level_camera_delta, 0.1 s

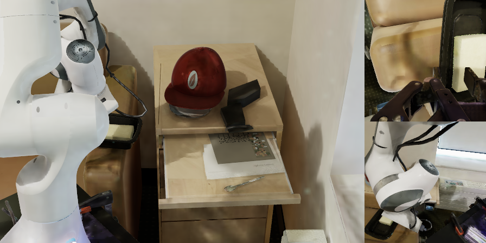R -239 947 1372, 2 93 37, 13 -37 92, 37. Camera 994, 0 56 83, 100 0 0

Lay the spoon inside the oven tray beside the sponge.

R498497492499499500501
